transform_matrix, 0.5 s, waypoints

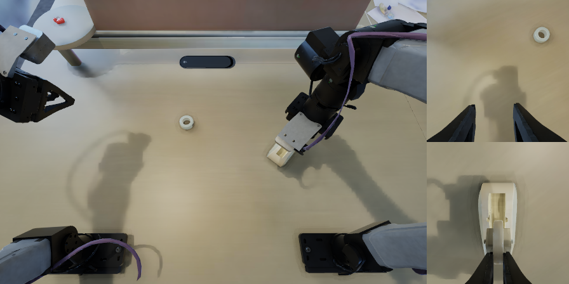R 264 -211 125, -6 3 -100, 67 74 -2, 7. L 271 285 264, 46 -22 -86, -42 -91 1, 31. Camera 56 1 559, 39 0 -92, 0 -100 0
right matrix: -0.742 0.668 -0.057 0.264 0.667 0.744 0.027 -0.211 0.060 -0.018 -0.998 0.125; gripper: 0.007
left matrix: 0.779 -0.423 0.462 0.271 -0.359 -0.906 -0.224 0.285 0.514 0.009 -0.858 0.264; gripper: 0.031

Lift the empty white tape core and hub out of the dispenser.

right matrix: -0.214 0.950 -0.228 0.263 0.947 0.259 0.190 -0.164 0.240 -0.175 -0.955 0.131; gripper: 0.001
left matrix: 0.474 -0.779 0.411 0.269 -0.629 -0.626 -0.461 0.212 0.616 -0.040 -0.787 0.240; gripper: 0.030
